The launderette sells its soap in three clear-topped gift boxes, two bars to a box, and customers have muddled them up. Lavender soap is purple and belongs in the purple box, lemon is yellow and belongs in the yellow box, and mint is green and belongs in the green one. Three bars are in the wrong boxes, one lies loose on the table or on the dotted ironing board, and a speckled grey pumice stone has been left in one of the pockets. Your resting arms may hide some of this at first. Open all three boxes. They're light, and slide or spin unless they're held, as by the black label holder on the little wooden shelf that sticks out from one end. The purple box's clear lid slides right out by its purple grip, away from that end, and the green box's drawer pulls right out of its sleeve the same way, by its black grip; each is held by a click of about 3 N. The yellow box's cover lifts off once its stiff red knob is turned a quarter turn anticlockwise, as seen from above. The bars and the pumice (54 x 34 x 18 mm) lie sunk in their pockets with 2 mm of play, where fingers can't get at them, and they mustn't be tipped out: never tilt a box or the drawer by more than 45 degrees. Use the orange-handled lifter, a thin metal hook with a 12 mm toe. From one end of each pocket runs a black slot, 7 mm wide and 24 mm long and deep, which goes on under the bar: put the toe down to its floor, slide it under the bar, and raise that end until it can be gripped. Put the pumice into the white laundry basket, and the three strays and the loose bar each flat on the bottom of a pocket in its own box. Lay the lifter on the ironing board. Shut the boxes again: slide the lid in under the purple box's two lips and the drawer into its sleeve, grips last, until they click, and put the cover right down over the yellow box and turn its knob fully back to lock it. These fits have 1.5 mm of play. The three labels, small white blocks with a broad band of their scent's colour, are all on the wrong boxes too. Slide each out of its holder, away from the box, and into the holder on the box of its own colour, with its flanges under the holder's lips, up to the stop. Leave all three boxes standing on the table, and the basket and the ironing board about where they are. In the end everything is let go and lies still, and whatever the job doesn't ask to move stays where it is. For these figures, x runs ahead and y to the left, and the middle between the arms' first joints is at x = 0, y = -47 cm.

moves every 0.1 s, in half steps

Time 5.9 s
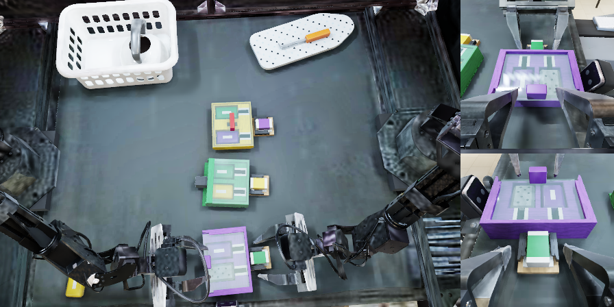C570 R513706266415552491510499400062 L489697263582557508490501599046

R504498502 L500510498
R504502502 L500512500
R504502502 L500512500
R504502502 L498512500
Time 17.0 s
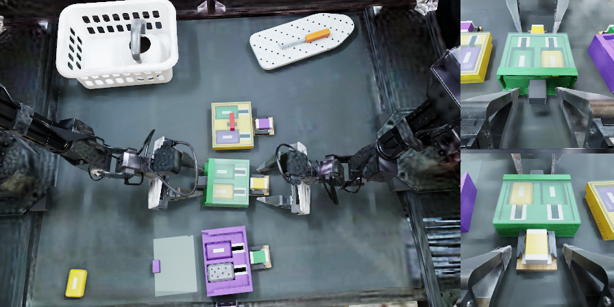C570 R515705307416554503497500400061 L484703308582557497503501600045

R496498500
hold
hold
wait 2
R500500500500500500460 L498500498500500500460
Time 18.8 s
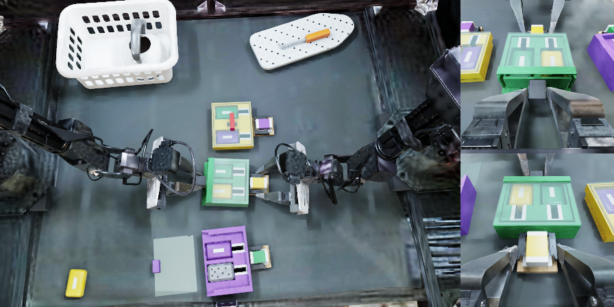C570 R514705307415553503496500400046 L483703308583556497503501600022

L440498500
L426498501
L422498499
L448498498
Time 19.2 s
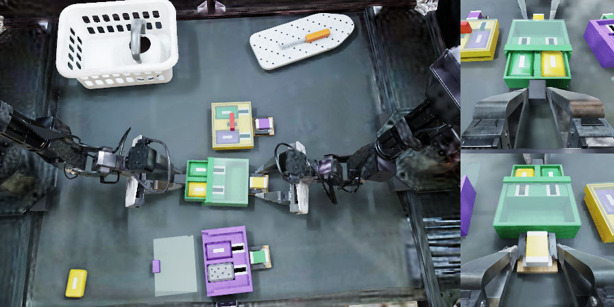C570 R514705307415553504496500400046 L471703309583556498502501600022

L456496497
L454500499
L456498497
L462496495
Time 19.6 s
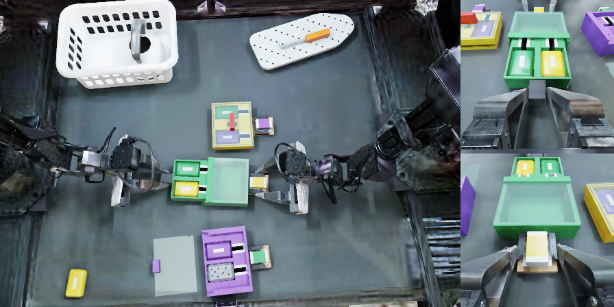C570 R514705307415553504496500400046 L464703309582556498502501600022

L466496496
L472498496
L476498496
L484498495
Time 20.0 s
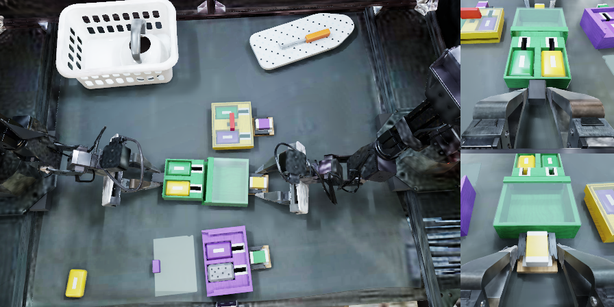C570 R514705307415553504496500400046 L460703310583556498502501600022

L486500493
L484500495
L482502495
L482504495
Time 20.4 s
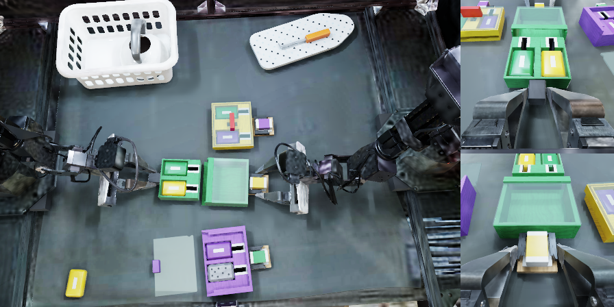C570 R514705307415553503496500400046 L458703310583556498502501600022

L486504495
L490504495
L492506495
L494506496
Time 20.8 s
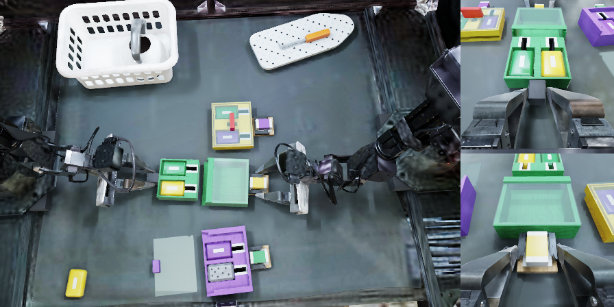C570 R514705307415553503496500400046 L457702310583555498502501600022

L492506495
L492506495
L494506496
L498504498
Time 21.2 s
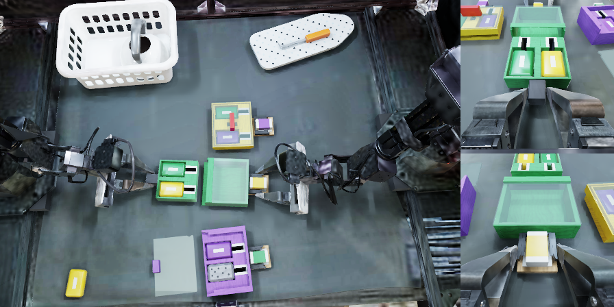C570 R514705307415553503496500400046 L457703309583556497503501600022

L498502498
L498500500
hold
hold
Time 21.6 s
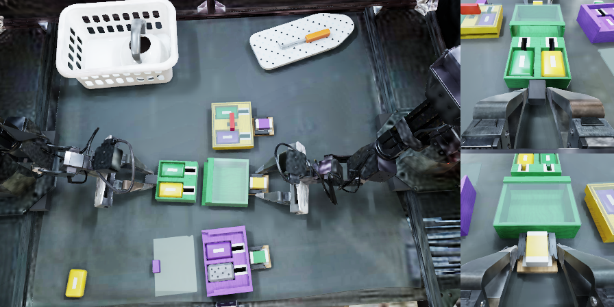C570 R514705307415553503496500400046 L456703309583556497503501600022

hold
hold
R500500500500500500517 L502498500500500500514
R500500500500500500517 L502498500500500500512
R500500500500500500515 L500500500500500500510
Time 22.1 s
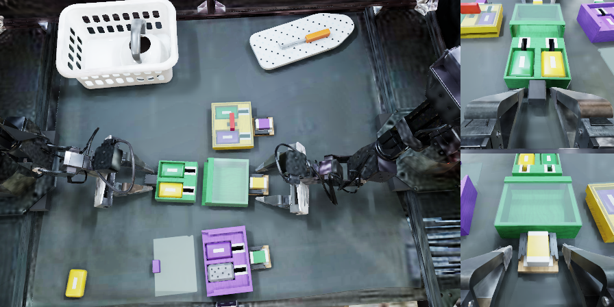C570 R514705307415553503496500400060 L456703309582557497503501600032

L502498500
hold
hold
hold
